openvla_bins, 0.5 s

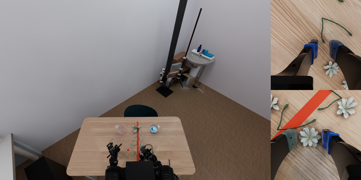R 61 613 1123, -42 20 88, 74 -49 46, 42. L -202 589 1114, -20 50 84, 72 -51 47, 20. Camera 1249, -2 -69 -72

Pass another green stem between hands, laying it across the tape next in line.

129 115 116 123 125 133 113 130 140 140 127 129 129 52
